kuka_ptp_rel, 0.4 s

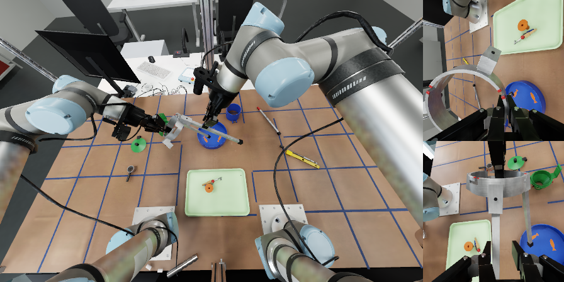R joints 105 -85 77 -81 -60 -70, 439 20 418, -16 46 -87, 98 -5 -20, 33. L joints -73 -85 -97 -110 51 -151, 442 188 363, -11 -70 -71, 3 71 -70, 7. Camera 182 -19 813, 41 4 -91, -2 -100 -5

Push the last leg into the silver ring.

R: PTP_REL {A1 -6.93, A2 2.12, A3 -2.54, A4 4.12, A5 -1.58, A6 -6.22}
R: GRIP(32.3)
L: GRIP(0.0)
